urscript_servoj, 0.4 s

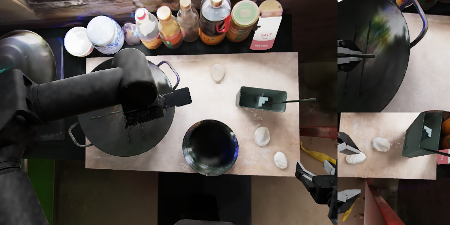R joints 71 -31 -30 -155 -57 55 -21, 162 -311 143, 46 4 -88, 9 -100 0, 68. L joints -80 35 -101 -107 110 89 46, 338 200 150, 12 27 -96, -95 -24 -18, 6. Camera 280 12 871, 5 14 -99, 1 -99 -14
servoj([1.2400, -0.5460, -0.5304, -2.6986, -0.9997, 0.9591, -0.3600]) # right
rq_move(92) # right
servoj([-1.4020, 0.6179, -1.7670, -1.8656, 1.9256, 1.5570, 0.8086]) # left
rq_move(242) # left

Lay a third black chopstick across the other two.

servoj([-1.3851, 0.5807, -1.8784, -1.8484, 1.7472, 1.4566, 0.6505]) # left
rq_move(255) # left
